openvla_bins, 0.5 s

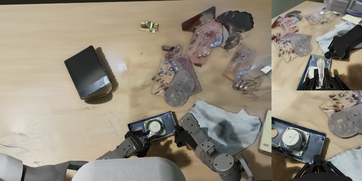R 140 126 1144, -45 -37 81, 78 -61 15, 0. L 43 141 1062, 76 -43 49, 58 79 -20, 12. Camera 1172, 0 -24 -97

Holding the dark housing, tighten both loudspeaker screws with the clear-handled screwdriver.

128 128 128 128 128 128 0 130 126 129 128 143 191 0
